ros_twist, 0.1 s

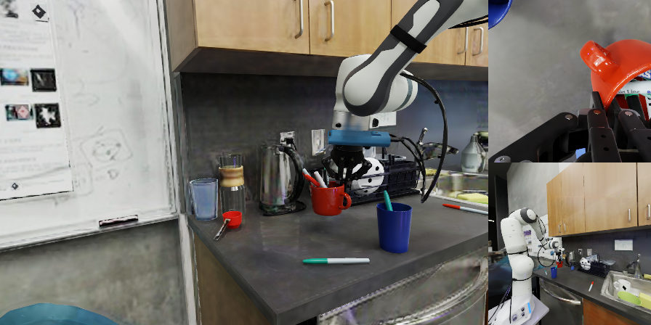R 478 104 127, 17 1 -99, 59 80 11, 8. Camera -104 641 313, 91 -39 -13, -40 -92 -6

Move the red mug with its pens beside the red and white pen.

twist: {linear: {x: 0.003, y: -0.143, z: 0.010}, angular: {x: 0.00, y: 0.00, z: 0.00}}
gripper: {position: 0.000}
